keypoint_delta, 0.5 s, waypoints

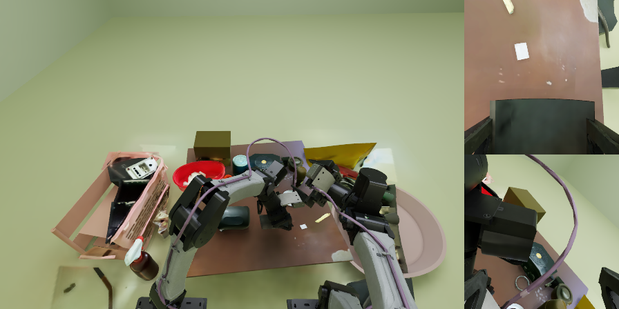R 210 533 426, -61 20 77, 58 -55 60, 89. L 179 738 388, 54 82 -20, 7 -28 -96, 68. Camera 818, -1 72 70, 100 1 0

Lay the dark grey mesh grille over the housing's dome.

R488545465481484480437419451 L482470535548432489509495432
